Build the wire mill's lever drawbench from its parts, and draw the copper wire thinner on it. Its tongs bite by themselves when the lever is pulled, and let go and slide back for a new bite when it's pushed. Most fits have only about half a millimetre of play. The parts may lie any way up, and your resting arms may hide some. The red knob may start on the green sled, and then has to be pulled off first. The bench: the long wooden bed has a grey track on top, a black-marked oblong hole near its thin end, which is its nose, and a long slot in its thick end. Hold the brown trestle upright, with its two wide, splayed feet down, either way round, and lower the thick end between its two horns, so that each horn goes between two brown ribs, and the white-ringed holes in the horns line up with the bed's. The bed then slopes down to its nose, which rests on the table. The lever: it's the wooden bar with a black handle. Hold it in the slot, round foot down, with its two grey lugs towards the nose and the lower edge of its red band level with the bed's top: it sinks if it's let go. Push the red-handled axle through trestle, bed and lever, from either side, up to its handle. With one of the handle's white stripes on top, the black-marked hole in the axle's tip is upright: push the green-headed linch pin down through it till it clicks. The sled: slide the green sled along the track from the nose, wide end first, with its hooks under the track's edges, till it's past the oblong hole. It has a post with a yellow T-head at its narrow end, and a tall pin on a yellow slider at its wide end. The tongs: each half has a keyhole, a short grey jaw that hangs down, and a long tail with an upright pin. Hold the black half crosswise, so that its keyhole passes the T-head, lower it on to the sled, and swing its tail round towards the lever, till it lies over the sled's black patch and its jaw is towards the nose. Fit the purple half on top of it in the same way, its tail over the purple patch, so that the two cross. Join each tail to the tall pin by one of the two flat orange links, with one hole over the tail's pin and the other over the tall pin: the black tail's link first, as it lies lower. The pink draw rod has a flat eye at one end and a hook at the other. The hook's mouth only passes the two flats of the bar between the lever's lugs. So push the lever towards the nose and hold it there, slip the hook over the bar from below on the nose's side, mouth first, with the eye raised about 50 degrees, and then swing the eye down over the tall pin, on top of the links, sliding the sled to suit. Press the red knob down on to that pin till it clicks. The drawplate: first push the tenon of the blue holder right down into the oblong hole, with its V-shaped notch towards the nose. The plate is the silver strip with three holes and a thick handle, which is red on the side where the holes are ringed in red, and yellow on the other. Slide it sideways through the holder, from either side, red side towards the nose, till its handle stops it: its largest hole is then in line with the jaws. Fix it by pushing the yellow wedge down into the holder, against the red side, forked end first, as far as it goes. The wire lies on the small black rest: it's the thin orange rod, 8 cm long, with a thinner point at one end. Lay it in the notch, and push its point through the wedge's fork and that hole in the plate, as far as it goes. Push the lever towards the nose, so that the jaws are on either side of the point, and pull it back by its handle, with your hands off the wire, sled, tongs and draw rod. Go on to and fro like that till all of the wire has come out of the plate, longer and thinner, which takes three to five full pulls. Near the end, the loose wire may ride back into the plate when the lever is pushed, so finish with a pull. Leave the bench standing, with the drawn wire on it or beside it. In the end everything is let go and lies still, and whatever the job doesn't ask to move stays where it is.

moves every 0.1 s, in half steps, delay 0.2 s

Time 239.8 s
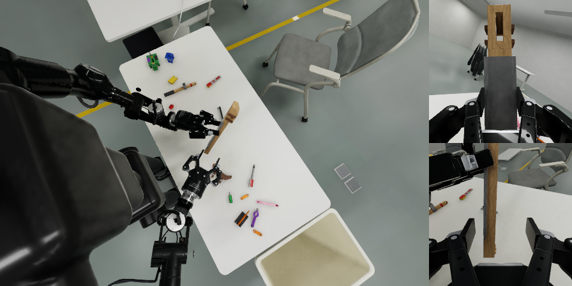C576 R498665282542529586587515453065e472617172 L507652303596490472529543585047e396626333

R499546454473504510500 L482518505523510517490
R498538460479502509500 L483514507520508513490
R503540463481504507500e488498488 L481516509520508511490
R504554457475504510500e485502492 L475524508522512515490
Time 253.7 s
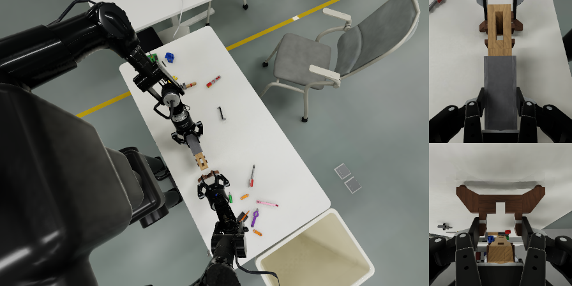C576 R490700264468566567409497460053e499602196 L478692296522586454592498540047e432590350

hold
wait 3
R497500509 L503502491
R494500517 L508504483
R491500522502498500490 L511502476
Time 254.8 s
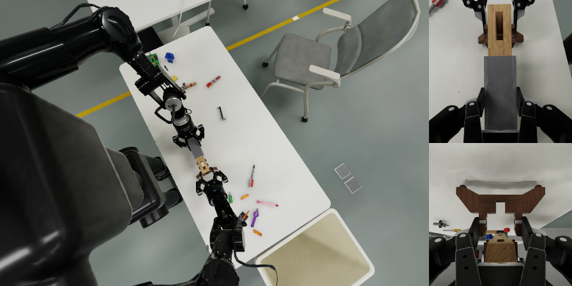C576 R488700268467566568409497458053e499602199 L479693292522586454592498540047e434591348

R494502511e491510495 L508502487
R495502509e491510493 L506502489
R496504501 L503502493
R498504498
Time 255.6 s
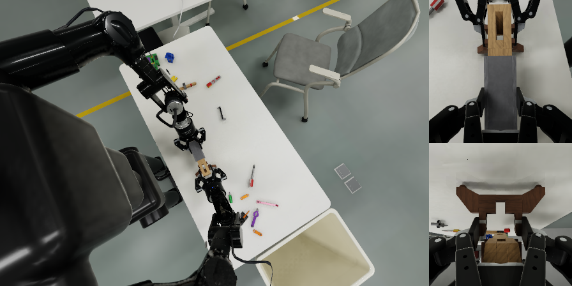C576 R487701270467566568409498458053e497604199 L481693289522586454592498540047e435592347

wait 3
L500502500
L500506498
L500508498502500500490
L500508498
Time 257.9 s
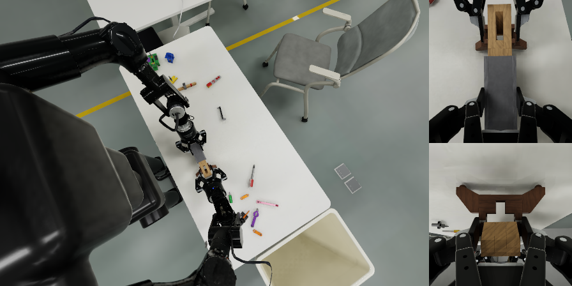C576 R488701270467566568409498458053e497605199 L481699288522587455591497540047e436597344

L500508498e492514499
L498506498
L500504498
L500504498
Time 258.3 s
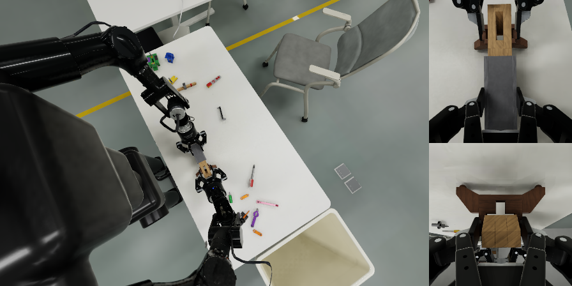C576 R488702270467566568409498458053e497605199 L482701288522587455591497540047e435599343

L500504500
L500504500
hold
hold
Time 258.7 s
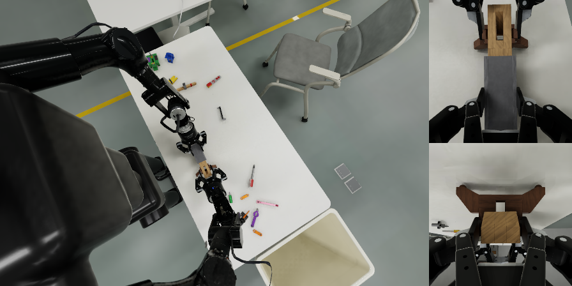C576 R488702270467566568409498458053e497605199 L482702288522587455591497540047e435600343

L500500500
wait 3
R500498500502500502514 L500500500500500500514
R500498500502500502512 L500500500500500500512
R500502500500502500509 L500502500500500500509
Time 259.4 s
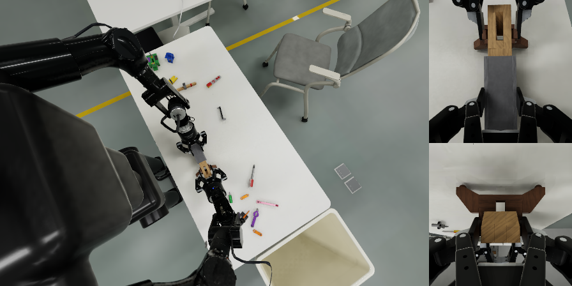C576 R488701270467566568409498458053e497605199 L482702288522586455591497540048e435600342

R502502500 L498502500
hold
R502500498
R504502497
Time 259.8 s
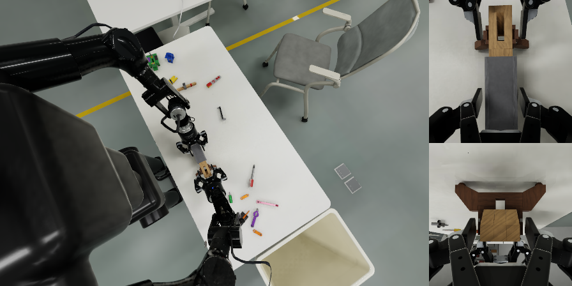C576 R487701270467565569409497459063e497605199 L482702288523586455591497540057e435600342

hold
hold
R504488489 L495484509
R511476476 L492468517
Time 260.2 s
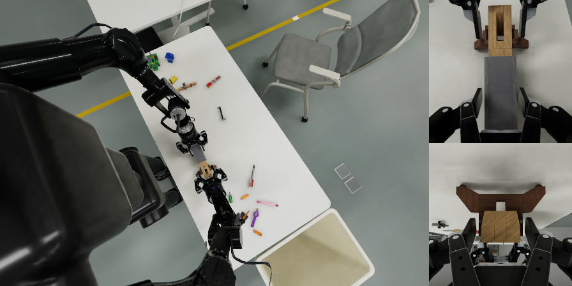C576 R488701270467565568409497459063e497605199 L482702287522586455591497540057e435600342

R524464458 L492464529502492500500
R528456447 L493464533504486501500
R524468460 L494476525502490502500
R529478467490510500500 L491480534504480501500
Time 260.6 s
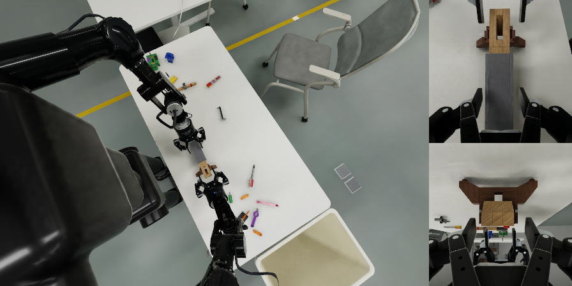C576 R489696265467565569409497459063e500600194 L479696291523587456590498543057e433596347

R534480469482520503500 L481482547507466503500
R548482471480526503500 L471486561505462505500
R552488472480526501500 L468490568505462503500
R532492485488516500500 L479494546502476502500
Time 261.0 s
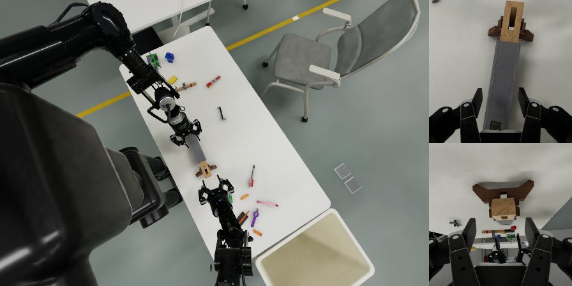C576 R495692258472570566405492468063e503592187 L477692299529588463581497558057e427592353

R533494491490516500500 L474498542502478502500
R545498487486522502500 L472496555502472502500
R541496490490518500500 L471500551502476502500
R541500492490516500500 L474502555502476500500
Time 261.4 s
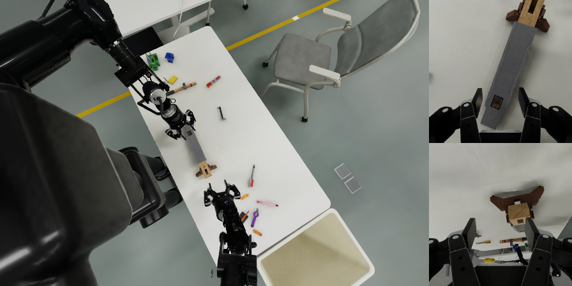C576 R503691254481577561402488484063e504588184 L472691309535589471569497573057e418590358

R545504491488520502500 L470500559500472500500
R545502493490518500500 L470502559502474502500
R542506496490518500500 L472504559502474500500
R548510497490522500500 L471504561500472498500
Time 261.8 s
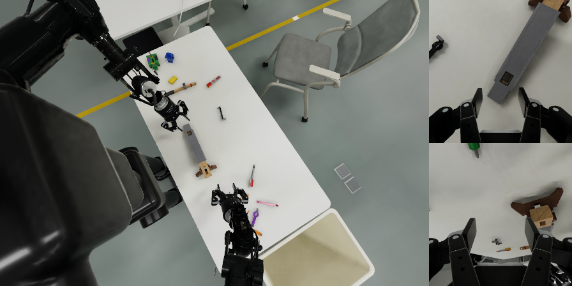C576 R510691252487581557401487497063e504586184 L467691319539590478556496583057e410589361

R544508497490520500500 L467506562502474498500
R542510498490520498500 L469508561502474498500e450498503
R547514501491522497500 L467510564500472498500
R541514502492520499500 L467512562500474498500
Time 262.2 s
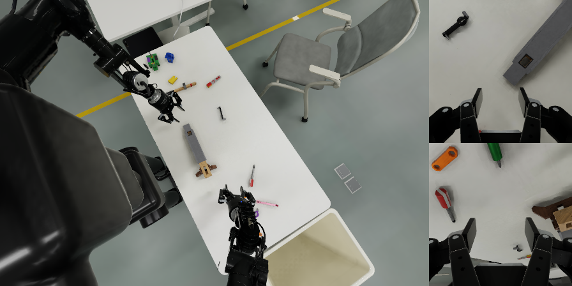C576 R520693250496586551402487514063e505587186 L461692332544589487538494592057e400587363

R537518503492520499500 L469512561500474498500
R537520503491520497500 L472512567499472496500
R531518503494518499500 L473512561501476496500
R527518504494518499500 L470514559501474496500
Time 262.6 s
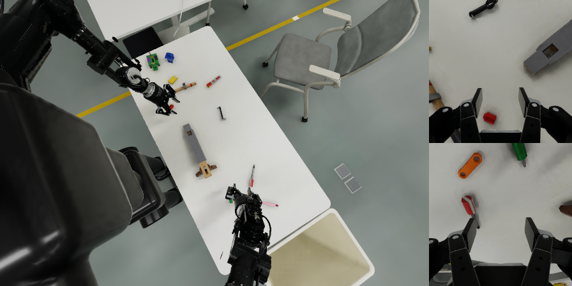C576 R529696249505589545405490530063e505589189 L456693344548588495521494598057e393587363

R529520504493520497500 L473516563499470492500
R519516505496514499500 L475516552499476494500
R515518506496514499500 L477518550497476494500
R519520505494516499500 L482518553497472492500
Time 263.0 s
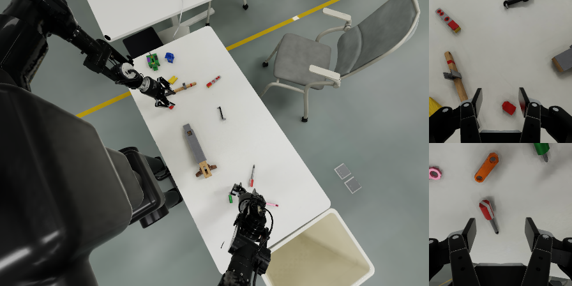C576 R535699249512591540409493542063e504592193 L451695356552585503504494600057e388588363

R511514506496510501500 L484514539499480496500
R509512507498508498500 L488514528497482496500
R509514505498510498500 L495514531497480492500
R505512505498508500500 L494514525499484494500
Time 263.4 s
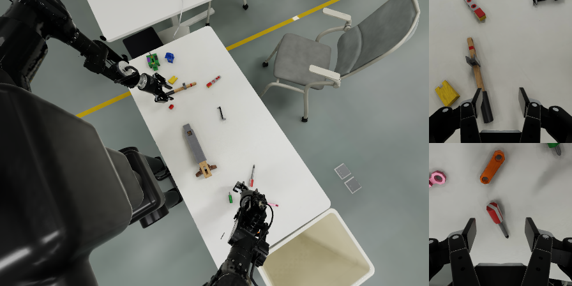C576 R539703250516592535414496551063e503595197 L447699366555583512485496599057e386590362

R503508506498506500500 L494514517499486494500
R505508503498506498500 L498512516499486494500
R505508503500506498500 L496512517497486496500
R502506502 L500508512497488496500
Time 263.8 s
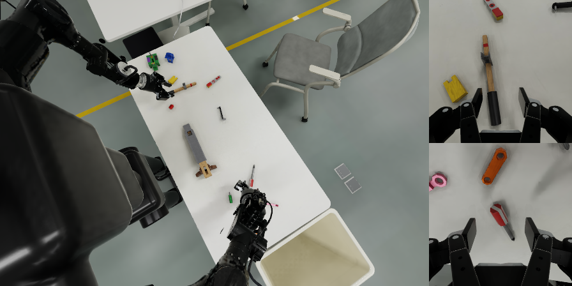C576 R540705250519593533417497556063e502597199 L446701371557580518474497596057e385593361

R500504502 L502508512499490494500
R500502502500502500500 L501508510499490494500
L501510508497492496500
L503508508497492496500
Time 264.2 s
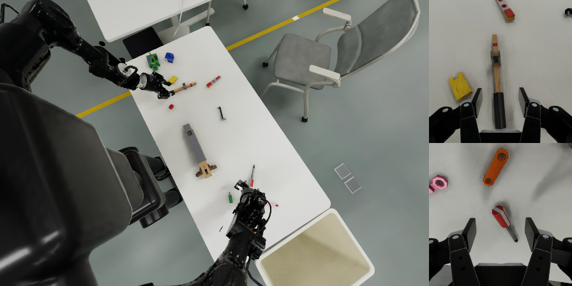C576 R541706250520593532418498558063e502598200 L446702374558578522466499594057e385596360

L503504506499494496500
L500504502500496498500
hold
hold
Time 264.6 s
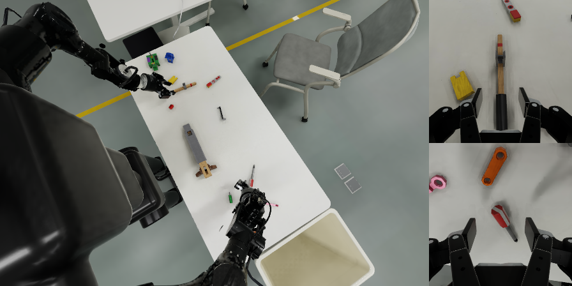C576 R541706251520593532419498558063e501598200 L446704376559577523462501592057e385598359

hold
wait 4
R501506504500500500477 L504504501500500500465
R499510506500500500477 L510506502500500500465
R495510507500498500485 L512506500500500500476
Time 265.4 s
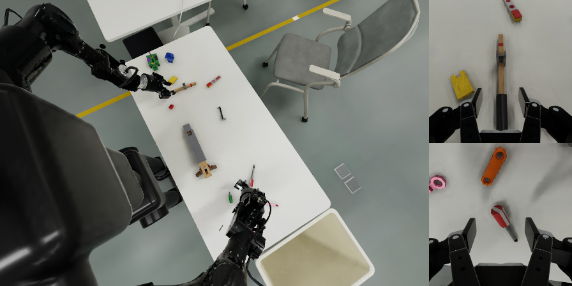C576 R541706251520593532419498558060e501599200 L446704376559577524461501592052e385598358

R499510506 L512506500500500498494
R503512506 L510508502
R501512506 L510508502
R499512506 L510508502
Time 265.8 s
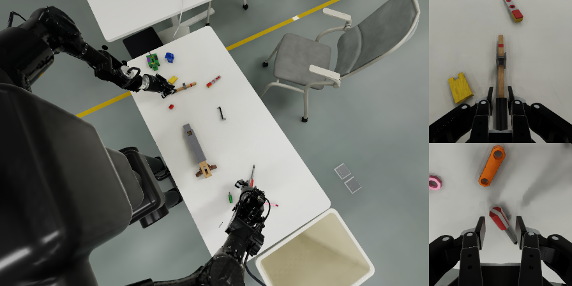C576 R541708252520593532419498558041e500600203 L448705377559577524461501592023e386600358

R501512504 L510510502
R501508504 L508506501
R501510504 L506506501
R501512504 L509508503
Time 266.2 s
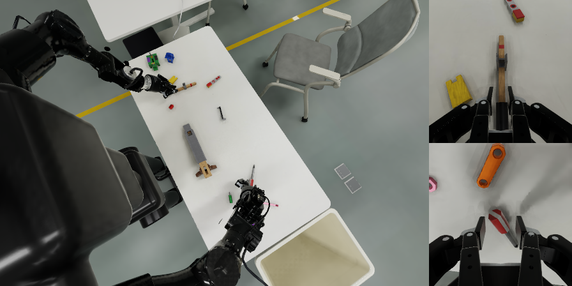C576 R541710253520593532419498558041e499602205 L449707377559577524461501592023e387602357

R498508502 L506506501
R502506502 L506504499
R508506501 L505506503
R504504501 L502504502
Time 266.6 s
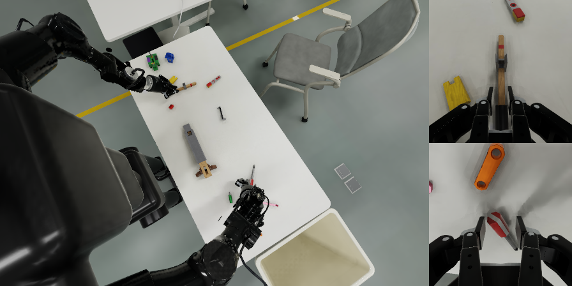C576 R542712253520593532419498558041e497605208 L450709378559577524461501592023e388603356

hold
hold
hold
hold
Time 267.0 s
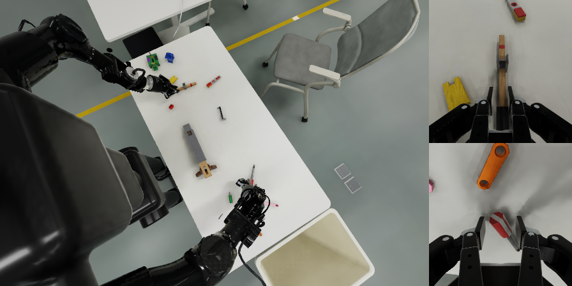C576 R542712253520593532419498558041e496606210 L450709378559577524461501592023e389604356

R500500500500500500466 L502500500500500502477
R500500500500502500467 L500500500500500502477
R500500500500502500479 L502498500500500500488
R500500500500500500491 L500500502500500500491
R502500498500500500491 L500500500500500500491
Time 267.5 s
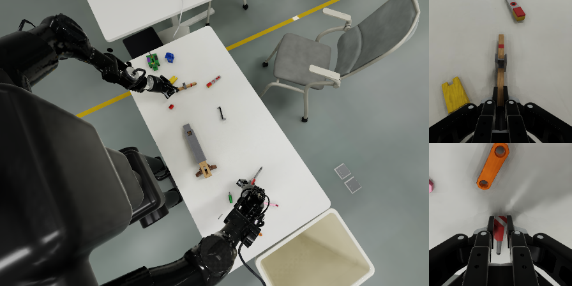C576 R542712253520593532419498558018e496606210 L451709378559577524461501592010e389604356

R502500498500500500491 L500500502500500500491
hold
hold
hold
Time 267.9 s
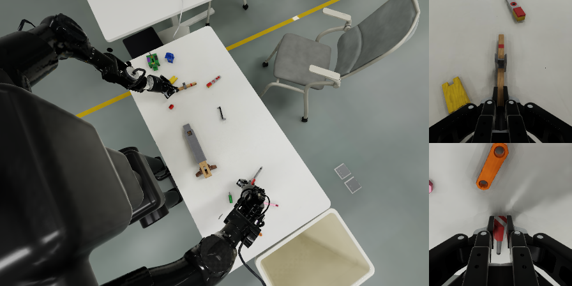C576 R542712253520593532419498558017e496606210 L451709378559577524461501592010e389604356

hold
R500482500 L500482500
R500464500 L500464498
R484448502507504505490 L500460498504508497491
R464444503514506510490 L499464492508518497491
R474464500509504509490 L499478494504512497491
R469474493511506506490 L501484494505512495491
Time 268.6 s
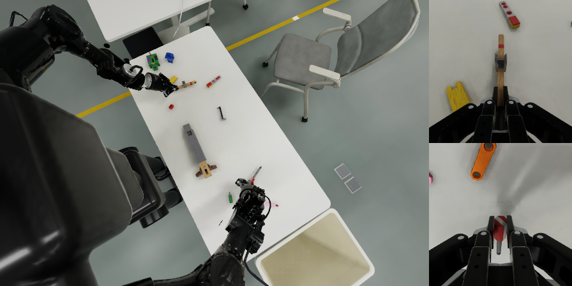C576 R539706254518592534419494559018e501600202 L451703377561576522465500594010e387599358

R445474496518506509490 L504482485509520493491
R432476490518506511490 L501484480509522495491
R437482485518508509490 L499484482509522495491
R431484486518508509490 L503482481509522493491
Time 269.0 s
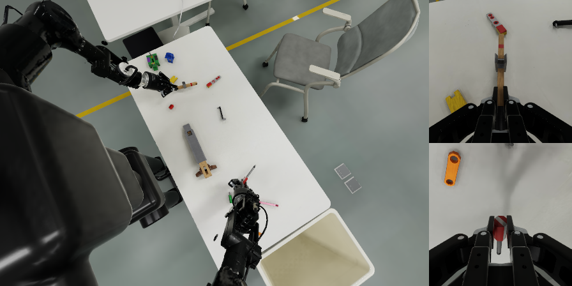C576 R529700255514589543422483560018e502595190 L452699374566573518477497597010e386596359

R431488482516508510490 L503482481509522493491
R433488482515508508490 L503484479509522493491
R430490480517508508490 L505484479511522492491
R428492480516508510490 L505484479511520492491
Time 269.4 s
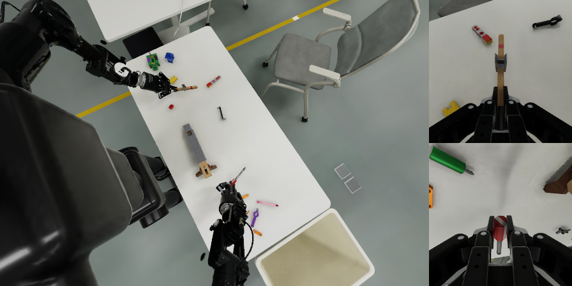C576 R516696253511584554427471561018e499594180 L453696370572568512492491599010e385595360

R428494478514508510490 L507482477511520492491
R428494480515506508490 L508482474511522492491
R428496478515506508490 L509482476511522490491
R426498479514506510490 L509484476511520490491
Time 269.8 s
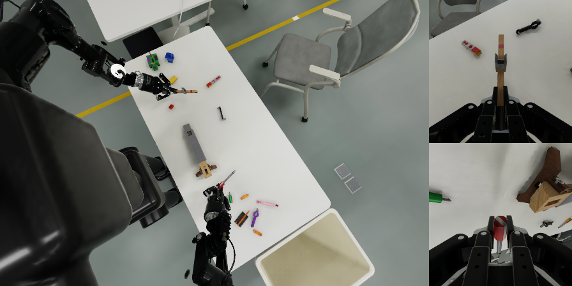C576 R502694250511577563432459561017e495595172 L454692364577564505507483598010e385594360

R424498481514506512490 L507486477513520492491
R425498483514506512490 L508486474513520492491
R425500485512508512490 L512482472513520490491
R423502487512508514490 L512482470513522490491
